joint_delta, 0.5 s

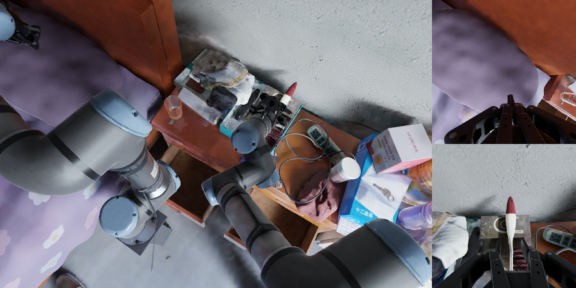R joints -30 -113 -110 -18 48 50, 587 88 160, 76 -3 -65, -3 -100 0, 42. L joints -10 -92 -85 -85 80 43, 272 806 362, 20 11 -97, 58 -81 3, 0. Camera 65 1 1072, 31 20 -93, 54 -84 0

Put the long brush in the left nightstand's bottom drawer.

R455418544568519462499 L500500500500500500499
